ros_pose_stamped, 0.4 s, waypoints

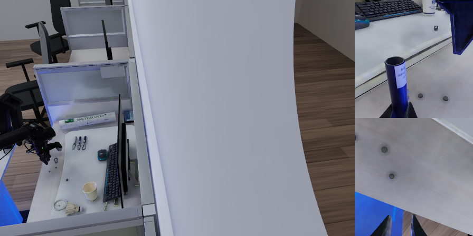R 316 5 98, -2 -3 -100, 49 -87 2, 20. L 298 122 76, 70 -69 -16, -70 -71 2, 12. Camera 874 -1278 1305, 13 79 -60, 99 -16 0
right_pose: {position: {x: 0.3158, y: 0.0052, z: 0.0979}, orientation: {x: 0.968, y: 0.252, z: -0.012, w: 0.011}}
right_gripper: {position: 0.0199}
left_pose: {position: {x: 0.2981, y: 0.1221, z: 0.0764}, orientation: {x: 0.709, y: -0.281, z: 0.595, w: 0.253}}
left_gripper: {position: 0.0115}

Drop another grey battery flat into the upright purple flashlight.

right_pose: {position: {x: 0.3069, y: 0.0227, z: 0.0098}, orientation: {x: 0.942, y: 0.335, z: -0.009, w: 0.006}}
right_gripper: {position: 0.0212}
left_pose: {position: {x: 0.2972, y: 0.1224, z: 0.0741}, orientation: {x: 0.712, y: -0.283, z: 0.591, w: 0.252}}
left_gripper: {position: 0.0000}
